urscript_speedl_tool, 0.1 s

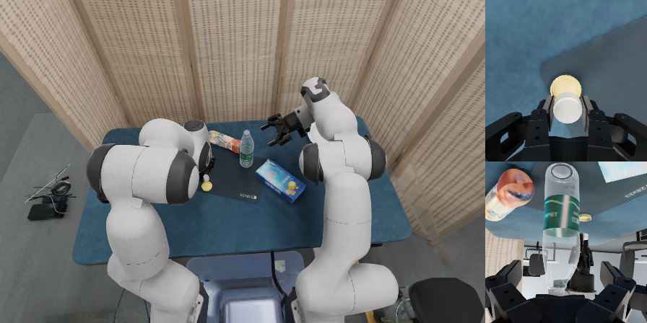R 101 943 794, -87 43 -25, 28 2 -96, 85. L -163 1040 648, 0 100 0, 63 0 78, 29. Camera 1128, 0 82 57, 100 0 0

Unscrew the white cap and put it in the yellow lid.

speedl(in_tool([0.000, 0.000, 0.000, 0.00, 0.00, 0.00]), a=5) # right
rq_move(0) # right
speedl(in_tool([-0.006, -0.005, 0.086, 0.00, 0.00, 0.00]), a=5) # left
rq_move(255) # left
